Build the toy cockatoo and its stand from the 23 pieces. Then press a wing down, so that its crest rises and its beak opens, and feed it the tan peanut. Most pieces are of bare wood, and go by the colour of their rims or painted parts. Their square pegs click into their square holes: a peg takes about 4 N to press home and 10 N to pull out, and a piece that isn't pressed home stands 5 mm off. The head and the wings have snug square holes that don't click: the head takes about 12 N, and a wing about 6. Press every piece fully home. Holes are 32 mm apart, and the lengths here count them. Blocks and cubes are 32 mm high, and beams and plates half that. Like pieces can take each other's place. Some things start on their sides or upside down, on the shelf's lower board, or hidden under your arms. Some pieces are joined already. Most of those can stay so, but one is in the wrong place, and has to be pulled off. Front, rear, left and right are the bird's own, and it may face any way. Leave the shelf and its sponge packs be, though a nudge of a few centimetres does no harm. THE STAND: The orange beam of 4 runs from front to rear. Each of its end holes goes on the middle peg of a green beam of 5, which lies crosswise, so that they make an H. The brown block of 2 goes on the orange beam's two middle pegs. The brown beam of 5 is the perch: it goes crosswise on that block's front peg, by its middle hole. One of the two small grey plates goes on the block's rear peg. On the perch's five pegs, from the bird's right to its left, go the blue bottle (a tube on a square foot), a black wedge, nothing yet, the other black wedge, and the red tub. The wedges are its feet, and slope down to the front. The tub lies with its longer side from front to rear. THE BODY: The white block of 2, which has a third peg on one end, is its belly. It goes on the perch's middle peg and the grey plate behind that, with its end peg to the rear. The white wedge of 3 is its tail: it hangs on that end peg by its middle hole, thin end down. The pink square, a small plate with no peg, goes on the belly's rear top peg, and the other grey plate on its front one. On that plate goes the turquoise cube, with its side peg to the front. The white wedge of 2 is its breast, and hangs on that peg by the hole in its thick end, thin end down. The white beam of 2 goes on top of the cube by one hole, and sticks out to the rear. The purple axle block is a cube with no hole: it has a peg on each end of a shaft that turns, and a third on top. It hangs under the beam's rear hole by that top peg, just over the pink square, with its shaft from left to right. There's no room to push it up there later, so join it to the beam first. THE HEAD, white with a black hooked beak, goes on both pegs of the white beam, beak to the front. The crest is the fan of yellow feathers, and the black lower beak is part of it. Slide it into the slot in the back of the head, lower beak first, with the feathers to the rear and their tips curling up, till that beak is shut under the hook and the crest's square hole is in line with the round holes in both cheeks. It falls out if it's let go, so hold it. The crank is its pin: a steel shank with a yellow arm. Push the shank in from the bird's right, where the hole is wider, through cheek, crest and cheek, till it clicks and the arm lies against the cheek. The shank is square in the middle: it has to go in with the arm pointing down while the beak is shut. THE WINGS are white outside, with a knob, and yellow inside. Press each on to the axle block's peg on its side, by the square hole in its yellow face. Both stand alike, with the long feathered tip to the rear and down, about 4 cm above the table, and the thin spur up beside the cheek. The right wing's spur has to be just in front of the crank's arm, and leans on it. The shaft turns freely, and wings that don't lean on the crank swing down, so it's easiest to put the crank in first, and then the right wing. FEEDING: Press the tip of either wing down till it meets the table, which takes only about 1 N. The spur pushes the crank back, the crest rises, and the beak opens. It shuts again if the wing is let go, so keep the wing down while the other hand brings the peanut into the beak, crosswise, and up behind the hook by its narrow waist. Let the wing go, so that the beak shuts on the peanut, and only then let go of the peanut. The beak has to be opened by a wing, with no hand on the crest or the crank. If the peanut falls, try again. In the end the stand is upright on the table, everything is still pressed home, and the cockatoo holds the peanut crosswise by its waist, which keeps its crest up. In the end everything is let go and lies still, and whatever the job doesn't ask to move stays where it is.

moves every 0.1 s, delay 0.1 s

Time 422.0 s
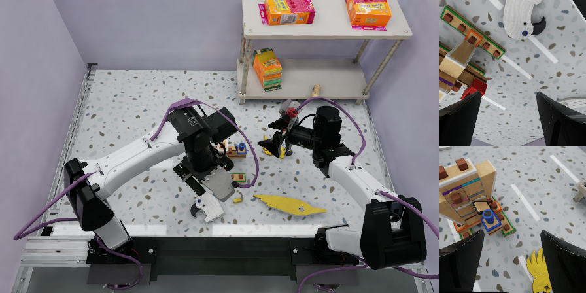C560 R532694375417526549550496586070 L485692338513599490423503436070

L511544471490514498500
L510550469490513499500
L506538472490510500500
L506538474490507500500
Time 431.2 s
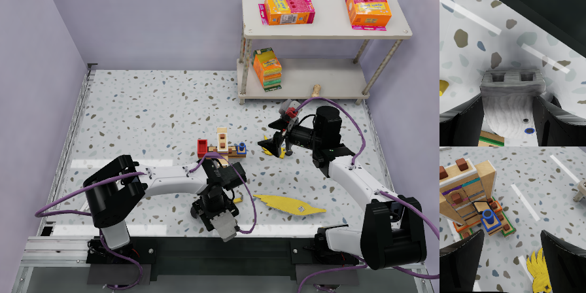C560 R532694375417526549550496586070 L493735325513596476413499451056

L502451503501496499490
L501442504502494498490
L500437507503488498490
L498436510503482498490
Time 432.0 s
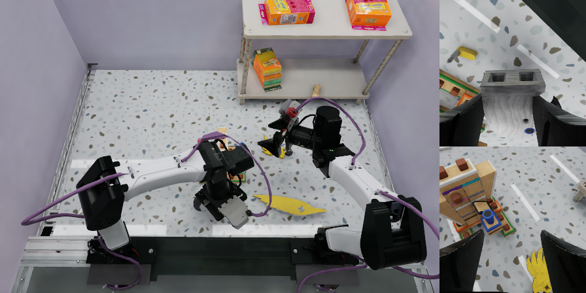C560 R532694375417526549550496586070 L497714327517596478422500437056

L497454523506469497490
L497457522506468496490
L496458522506467496490
L496461521506467495490
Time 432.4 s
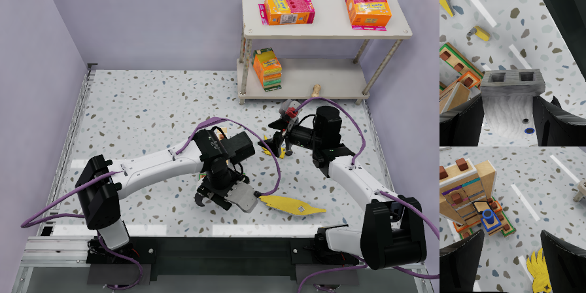C560 R532694375417526549550496586070 L498706331523596485441501419056

L496461521506467495490
L497462521505467494490
L498461521506468493490
L498462522505468492490
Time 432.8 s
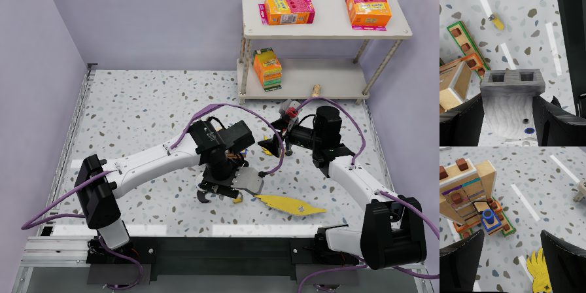C560 R532694375417526549550496586070 L499700334527596492465502406056

L498463521505468492490
L498463522505468491490
L498462522505468491490
L499462522505467490490
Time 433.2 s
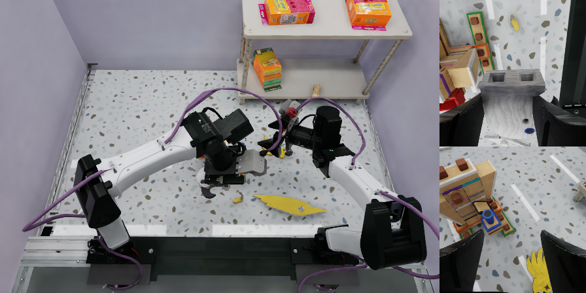C560 R532694375417526549550496586070 L500694338532595499492502400056

L499462522505467490490
L499462522504467489490
L500463523504467488490
L500462523504467487490
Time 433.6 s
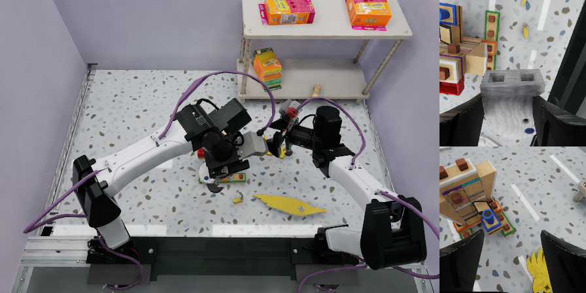C560 R532694375417526549550496586070 L502688341537593508519501402056

L500463523504467487490
L501461524504467486490
L501460525504467485490
L502459526504467484490
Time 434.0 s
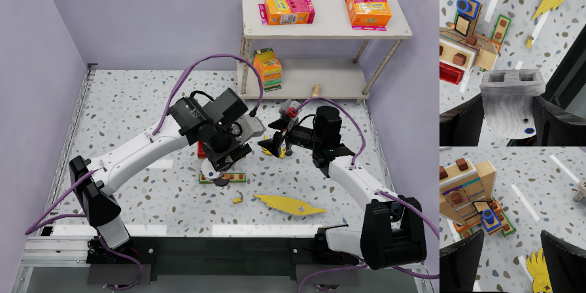C560 R532694375417526549550496586070 L503683345540590516544496411056

L502460526504467484490
L502459526504468483490
L502459526504468482490
L502458527504468482490
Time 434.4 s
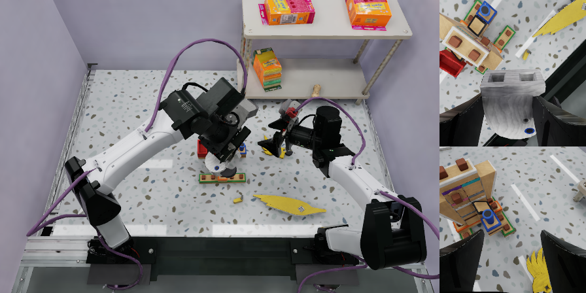C560 R532694375417526549550496586070 L504677348542587524566488426056

L502457528505468481490
L502454529506468480490
L502455529505468479490
L500453529505469478490
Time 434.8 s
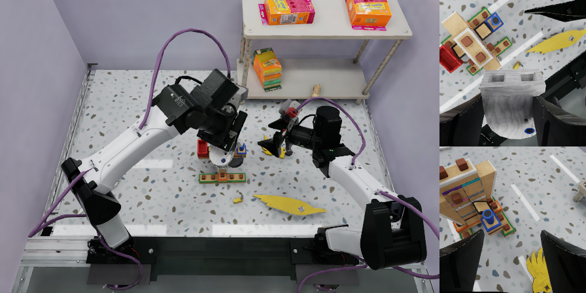C560 R532694375417526549550496587070 L505672352544584532581478445056

L500450529506469477490
L499448529506469477490
L498446529507469476490
L497444529507469475490
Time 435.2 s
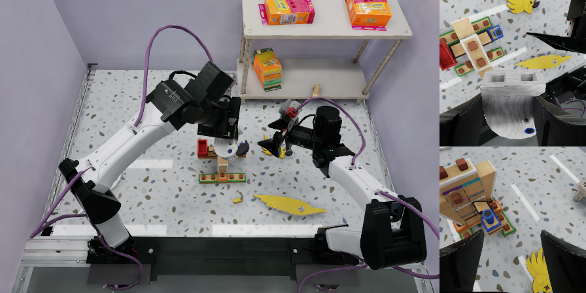C560 R532694375417526549550496587070 L506668357545581539589466468056

L495444529507469475490
R489491505503505502500 L493442527508471475490
R478481509506511504500 L492439526509472474490
R477478510507512504500 L491443523510477477490
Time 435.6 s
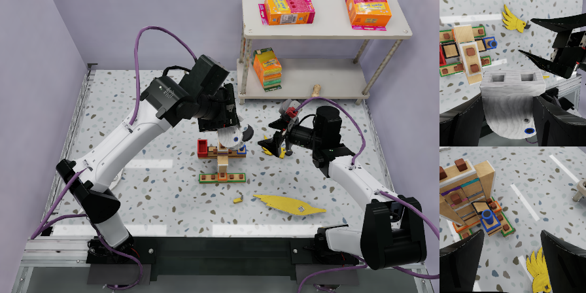C560 R531694376418526550551496586070 L507663362545577546588454491056

R475470508509515508500 L490442522510477477490
R480465509509518512500 L489443523509476477490
R485470508508517511500 L490448521510479479490
R484465504507516515500 L489446522510478478490
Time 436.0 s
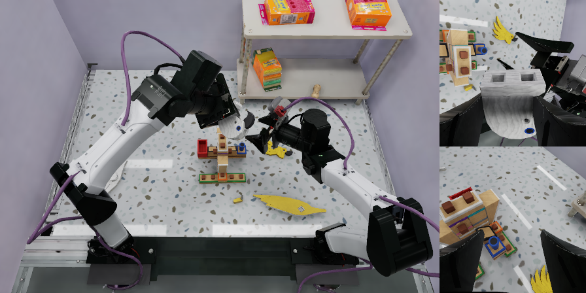C560 R521687376421518558558493581070 L507658366545572552582443507056

R486461503507517518500 L487443522510477476490
R491468502506515516500 L486448519510480479490
R490463498506514519500 L484449520509478478490
R492461496505515521500 L484452521508477477490
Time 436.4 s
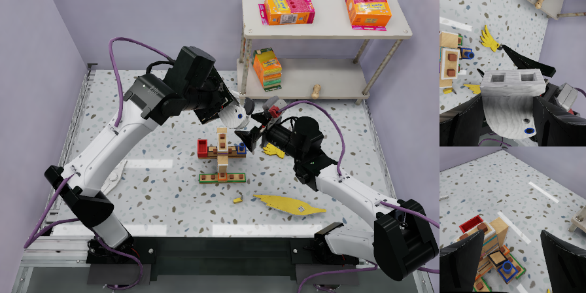C560 R515679375426506566566496575070 L506652369546566559571433520056

R491457491504514525500 L483456521507476476490
R490453487504513528500 L482458521508477476490
R496453486503513529500 L482461519508479478490
R499454486501513530500 L483462518509481480490
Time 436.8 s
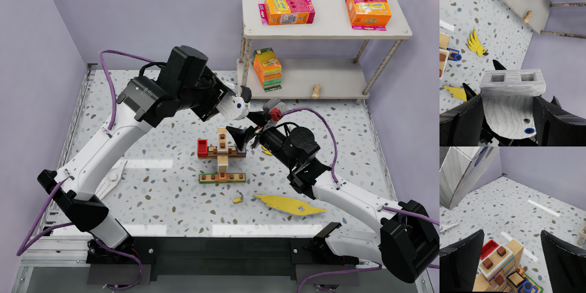C560 R509669371431490572572506569070 L504649372545562564557425532056

R502457485500512531500 L484466516510483482490
R505460486499511530500 L485470515510485484490
R508471490499509524500 L486471513511488487490
R509475493498508521500 L487471513512490488490
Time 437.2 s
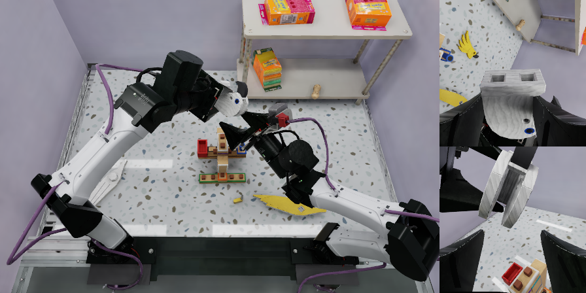C560 R506657366441474576573523565070 L503650374544559567546421539056

R509479494498507519500 L488471512512491490490
R507482493498505516500 L487471510512491491490
R505484496498504514500 L488469510512492492490
R504486500498503512500 L488468509512492492490
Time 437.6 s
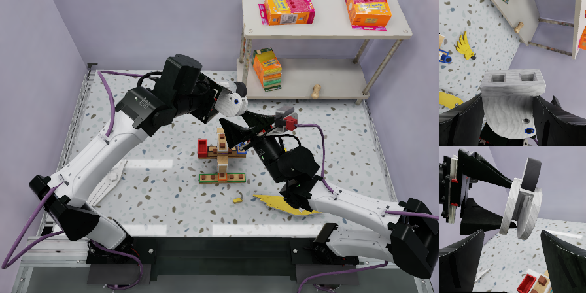C560 R507652364448467579571534561070 L502652375544558569543419541056

R502486502499503511500 L488467509512493492490
R499485502499502510500 L487468508512493493490
R497484503499501509500 L487468508511493493490
R496482503500501509500 L487469508511493493490
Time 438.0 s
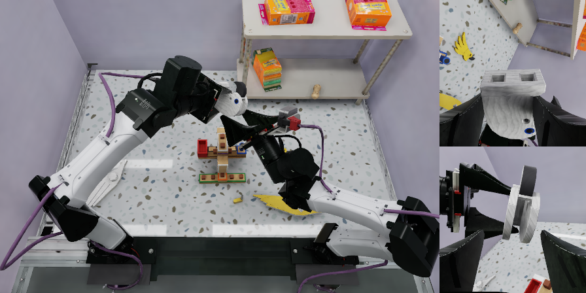C560 R508650365452465581570540559070 L502652375544557569542419540056

R498483502500501508500 L487469508511493493490
R499487501500501507500 L487469508511493494490
R499491500500501505500 L487468508511494494490
R499492500500501504500 L487467508511494494490
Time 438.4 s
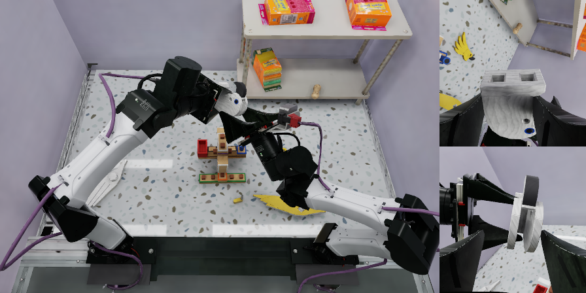C560 R507648365454464581569543558070 L502652375544557569542419541056

R499492499500501504500 L488467508511494494490
R499492499500501504500 L488467507511494494490
R499492499500500504500 L488467507511494494490
R499492500501500504500 L488467507511494494490
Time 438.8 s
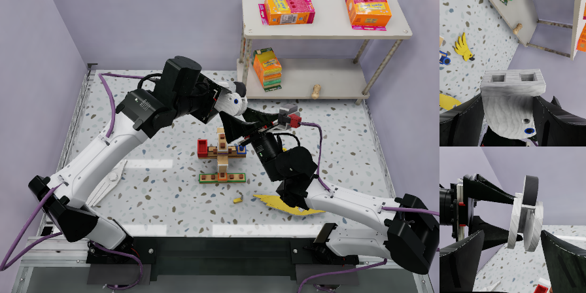C560 R507648365454464581569544558070 L502652375544557569542419541056

R499492500501500503500 L488467507511494494490
R500492500501501503500 L488467507511494494490
R500492500500501503500 L489469507511494494490
R500492500500501503500 L492475506509495495490
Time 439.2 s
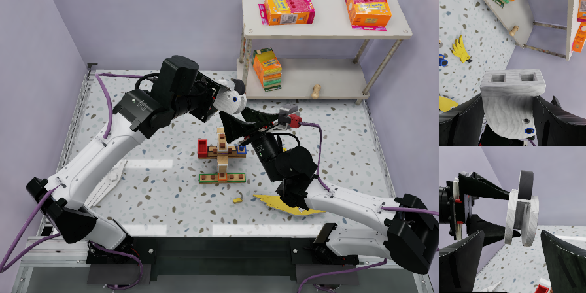C560 R507648365455463581568544558070 L501649375543554572539417538056

R500492500500501503500 L496486505505497497490
R499493500501501503500 L500497505
R499493500 L502503505
R499493500 L502503504
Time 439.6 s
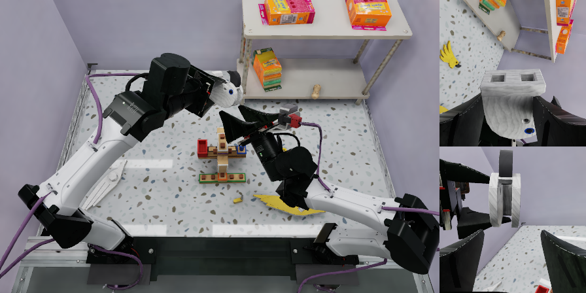C560 R507648365455463581568544558070 L499643376543548577535413534056

R499493500 L502503504
R499493500 L502503504
R499494500 L502503504
R500494500 L502503504
